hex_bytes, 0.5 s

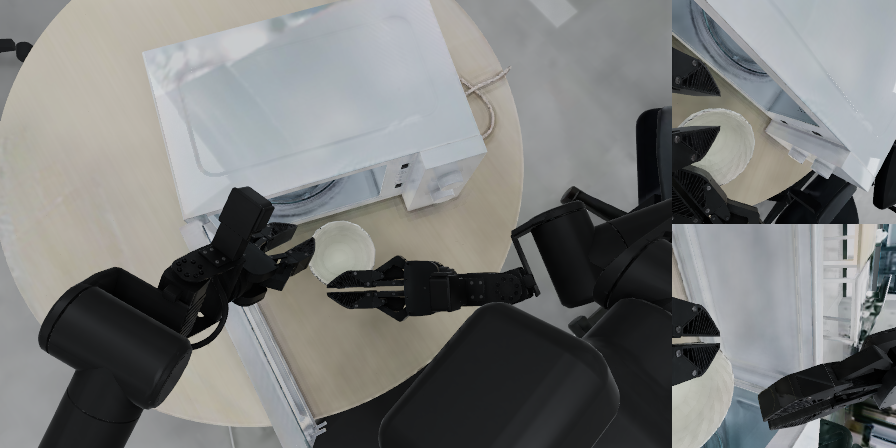R 2 905 123, -93 36 2, -4 -15 99, 7. L -54 851 180, 49 75 44, 78 -15 -61, 29. Camera 1097, 0 97 23, 100 0 0

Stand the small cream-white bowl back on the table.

7FF7FA800800800800FFF7EB7FC880800800800B93
